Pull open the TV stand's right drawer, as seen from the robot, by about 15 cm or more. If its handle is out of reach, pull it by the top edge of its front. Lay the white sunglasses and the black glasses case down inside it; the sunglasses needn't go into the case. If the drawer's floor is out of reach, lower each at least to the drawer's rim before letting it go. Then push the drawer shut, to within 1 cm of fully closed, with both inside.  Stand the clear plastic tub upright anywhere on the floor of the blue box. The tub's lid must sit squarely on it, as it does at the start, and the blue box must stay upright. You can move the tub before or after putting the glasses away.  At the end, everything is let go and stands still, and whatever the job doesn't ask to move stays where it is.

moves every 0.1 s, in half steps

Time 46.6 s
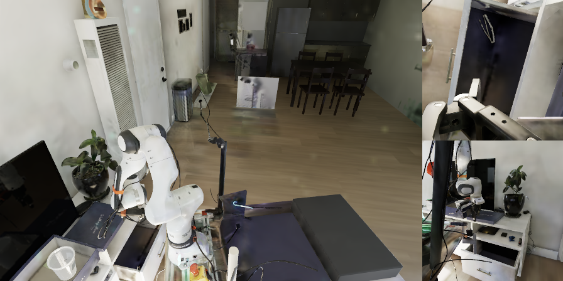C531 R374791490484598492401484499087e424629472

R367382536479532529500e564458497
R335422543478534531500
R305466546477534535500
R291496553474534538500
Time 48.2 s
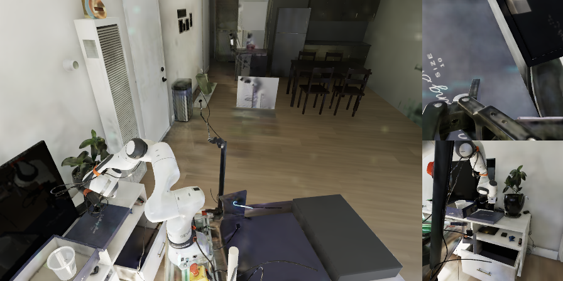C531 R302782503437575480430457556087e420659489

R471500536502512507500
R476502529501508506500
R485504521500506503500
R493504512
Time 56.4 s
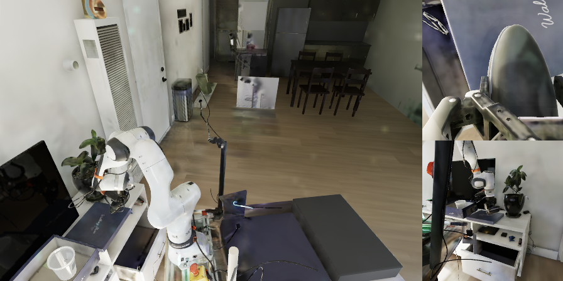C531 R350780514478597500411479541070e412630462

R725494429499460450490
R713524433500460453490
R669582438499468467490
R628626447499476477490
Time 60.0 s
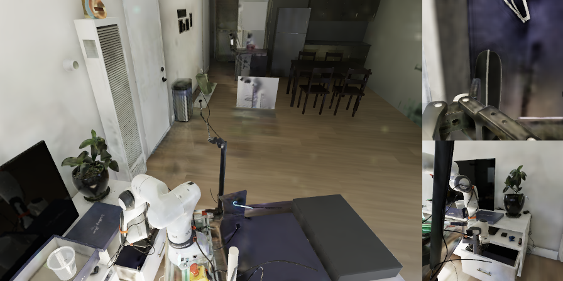C531 R377880506497600500402497518087e405715472

hold
hold
hold
R501462498
R504428498
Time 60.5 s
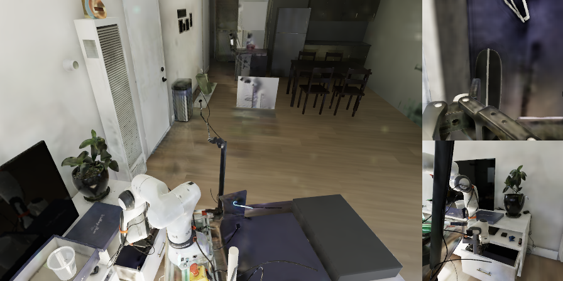C531 R377880506497600501402497518087e405715472

R517390490498498499460
R531360478498494496460
R556374457496486492460
R575394438495478489460
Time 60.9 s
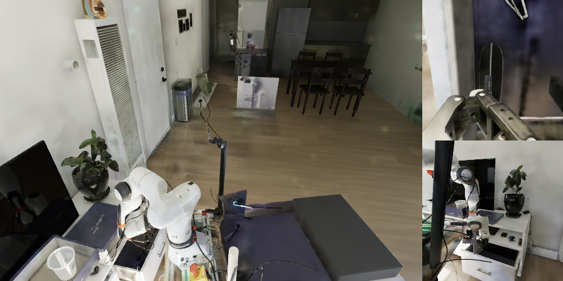C531 R379867505500600500402500517058e401701475

R586418429495474486460
R593438424495472486460
R591450423496470485460
R586456427498470486467
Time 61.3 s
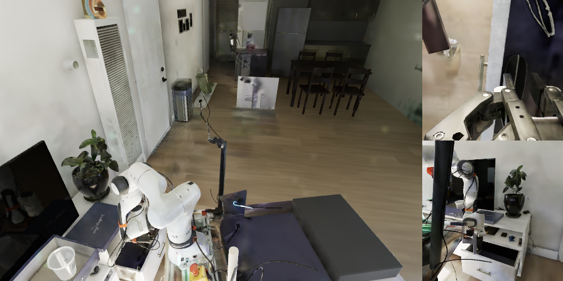C531 R390861497506600497401507509023e400692475

R581474430498474489477
R575488431499480492488
R569500436499484494500
R550528452501486498500
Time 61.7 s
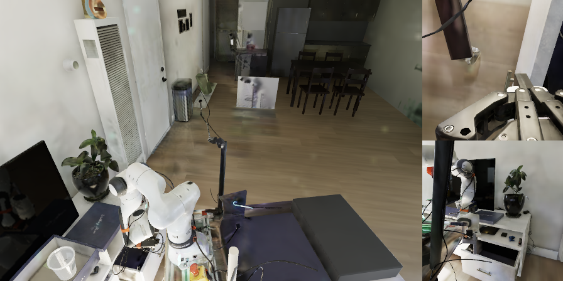C531 R401860487514599496401514503000e398691473

R528558466503488500500
R509554477502490501500
R494556488502490504500
R486556499504492505500
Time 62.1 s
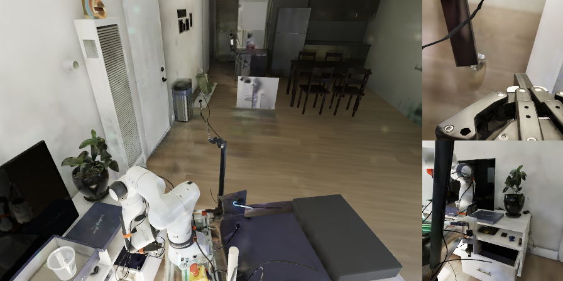C531 R406867482516599495401516501000e398697471

R486542505504492505500
R489530505504494505500
R462518507503494512500
R433510510505494521500
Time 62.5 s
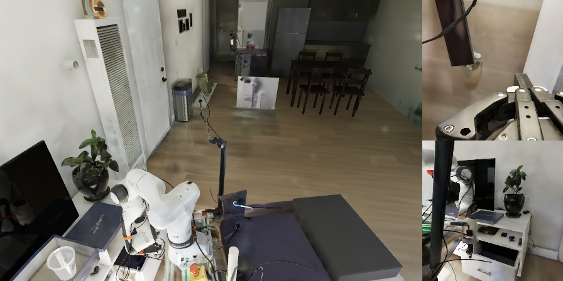C531 R404871483514599497401514500000e398701470

R430506511505494521500
R417506509506496526500
R399506513506494532500
R393506514505494534500
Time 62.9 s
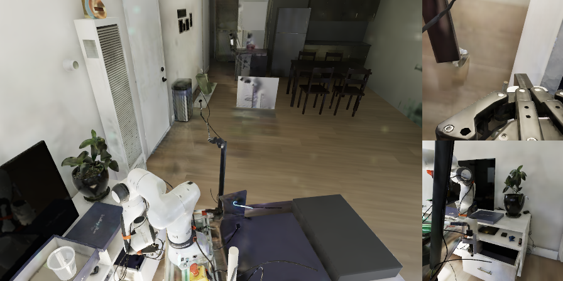C531 R399871485509600498400509500000e399702472

R377504516506494536500
R367504519506494539500
R378502517507494538500
R374502520509494539500
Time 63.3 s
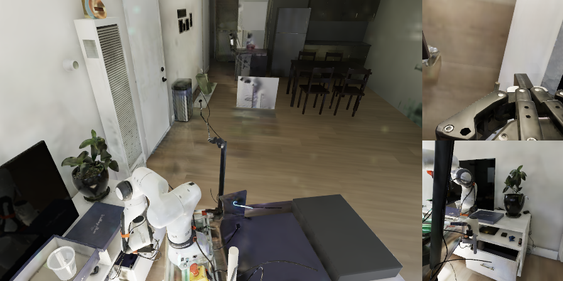C531 R385871487495600500400495500000e404704476

R371500520509494539500
R388500517508496533500
R391498520509496531500
R394498519510496530500
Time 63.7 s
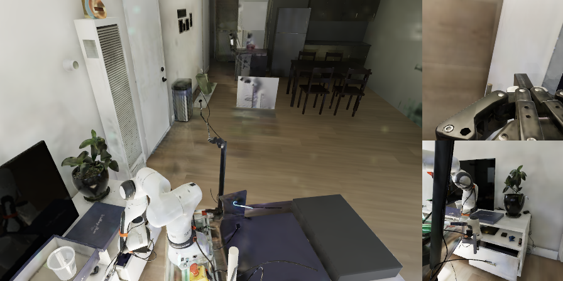C531 R374872488485599501401485500000e407708478

R405496518510496527500
R414496516509496524500
R422494515508496523500
R429494515507496520500
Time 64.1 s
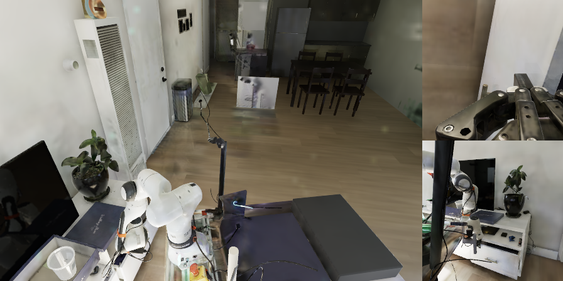C531 R364872490477597503403477500000e408711478

R431492516507496518500
R433492518507496518500
R431492516507496518500
R431490516507496518500
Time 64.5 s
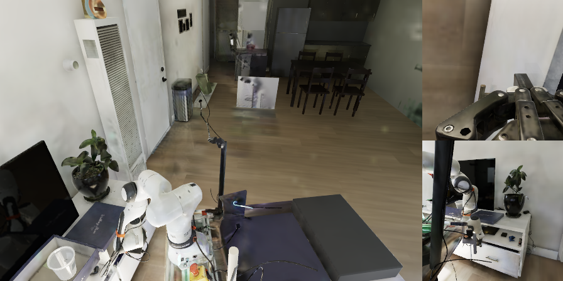C531 R359872491474596504403474500000e409713477

R439490515507494515500
R451490513506494512500
R460490510505494511500
R467492508506494509500
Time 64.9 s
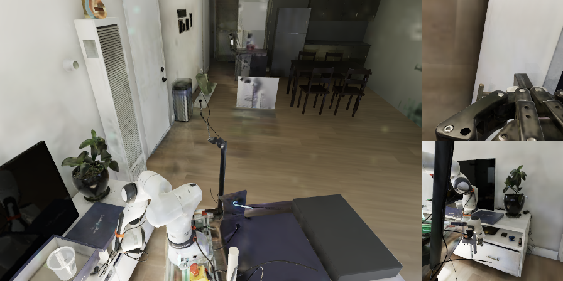C531 R356872492472596505404472500000e409714477

R470492508504494508500
R470492508504496508500
R499482502504496505500
R531470495501498498500
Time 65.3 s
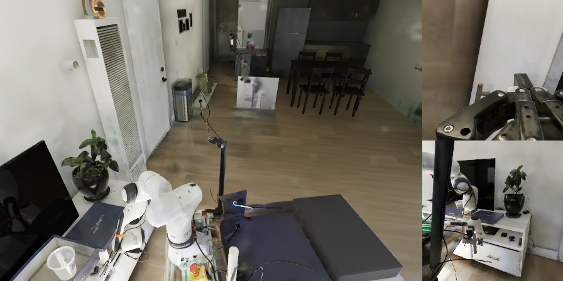C531 R355872492471596505404471498000e409714477

R549464491
R582434483498500489540
R612408475496500482540e489378542
R628378470493500475540
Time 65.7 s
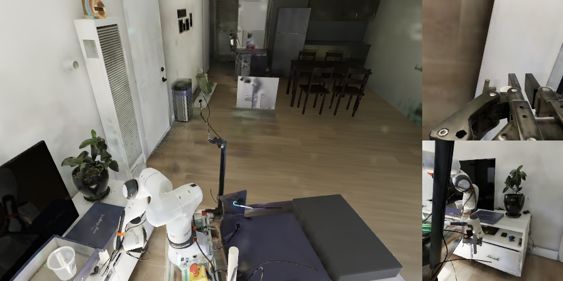C531 R361867491473596506404473497017e410708480

R611392477494500478540
R615376478493502475540
R617374479495504476540
R603398481495506479540
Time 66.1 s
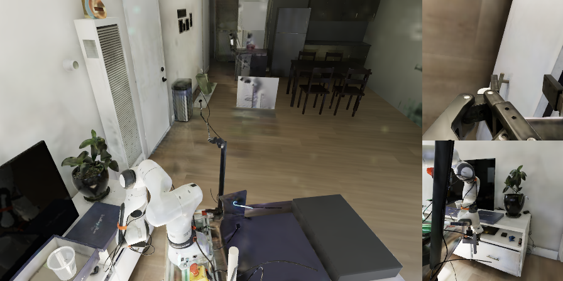C531 R370855489479598503402479494056e408693483

R606394481497508478536
R597406482497508480526
R595412482497508480517
R579432486497508483507
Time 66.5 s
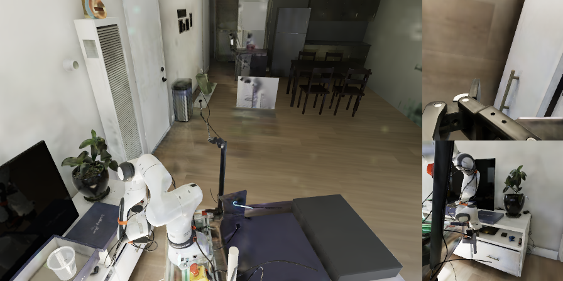C531 R377846488484599502401484495087e408683484

R566448491498508486500
R555464493499508487500
R549474494498508489500
R546478494498508489500
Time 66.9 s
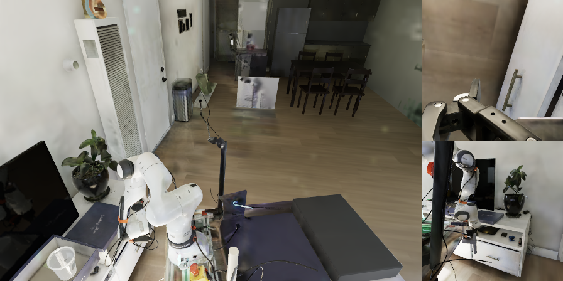C531 R379842487485599502401485495087e408679484

R545478496498508489500
R539480494500506490500
R528484493498504493500
R517490490
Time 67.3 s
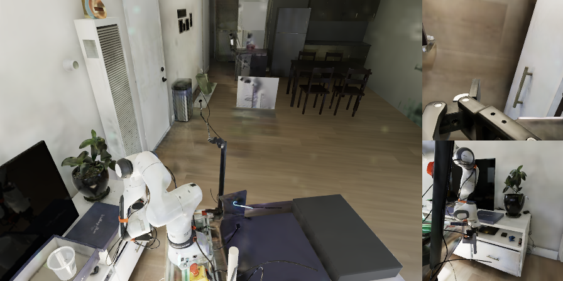C531 R384840487489599502401489498087e406675483

R508496493
R502502497
R500506500
R497506500
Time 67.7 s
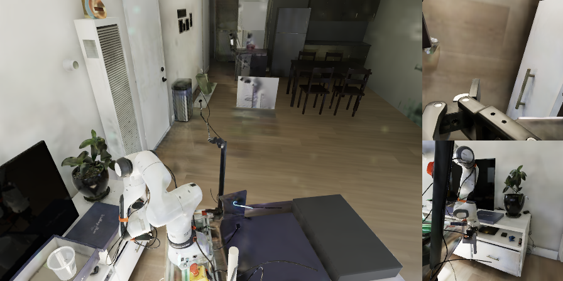C531 R385839486490600501400490498087e406674482

R496506502
R496506502
R496506502
R496506502
R496506502
R496506502
R496506502
R496506502
R499506502
R500506500
hold
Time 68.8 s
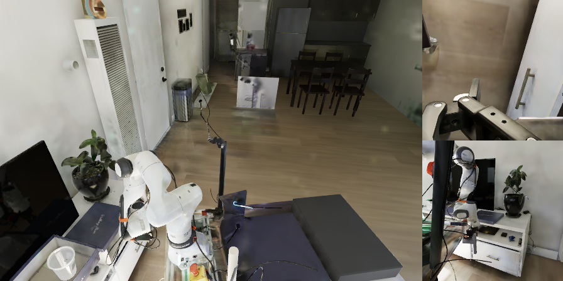C531 R385839486490600501400490499087e406674483

hold
hold
hold
R497498498
R497498498
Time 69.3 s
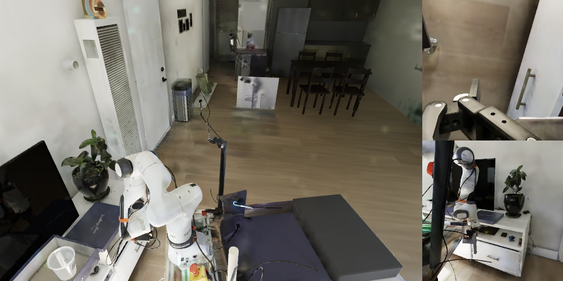C531 R385840486490600501400490499087e407675483

hold
hold
hold
hold
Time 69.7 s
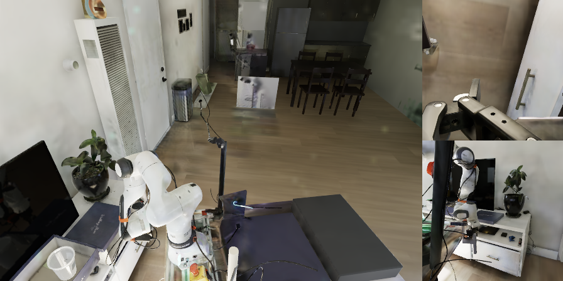C531 R385840486490599501400490499087e407675483

done
